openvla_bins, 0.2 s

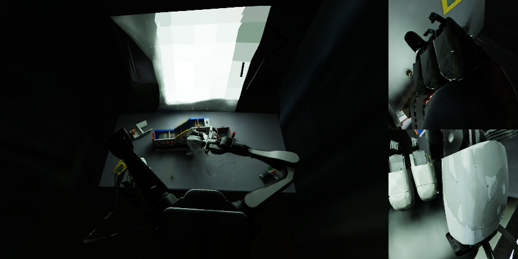R 20 28 1179, 4 -19 98, 99 -10 -6, 12, tips 30 90 71, 33 52 75, 27 73 8, 43 70 -3, 56 69 -17. L -315 264 1207, 14 46 88, -51 -73 46, 38, tips 26 -101 81, 27 -36 83, 22 -72 16, 38 -71 6, 54 -70 -5. Camera 1221, 2 -54 -84

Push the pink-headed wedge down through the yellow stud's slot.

128 127 129 128 128 128 0 128 128 128 128 128 128 128 128 128 128 128 128 128 128 128 128 128 128 128 128 128 98 128 128 128 128 128 128 128 128 128 128 128 128 128 128 128
